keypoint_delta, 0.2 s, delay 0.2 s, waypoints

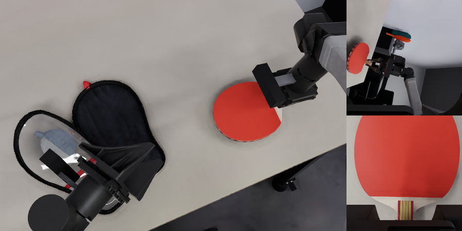R 288 802 385, -23 97 -6, -34 -3 94, 25. L -36 604 175, 61 2 79, -20 -96 18, 60. Camera 841, 0 92 39, 100 0 0

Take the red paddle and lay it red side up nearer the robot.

R505523501498498511516502465 L499500501502500499501500498
